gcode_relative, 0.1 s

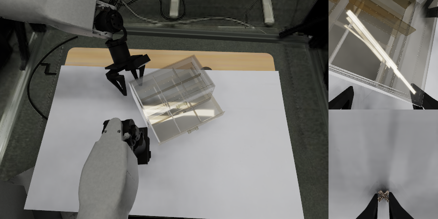R 525 -94 18, 13 -6 -99, 47 88 1, 14. L 595 109 52, -10 -67 -73, -89 -27 37, 71. Camera 508 -273 726, 19 35 -92, 86 -50 -2

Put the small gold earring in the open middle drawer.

T1 G91 G1 X0.1 Y0.0 Z1.8 A0.0 B0.0 C0.0 S0.0
T2 G91 G1 X0.0 Y0.0 Z0.0 A0.0 B0.0 C0.0 S71.3
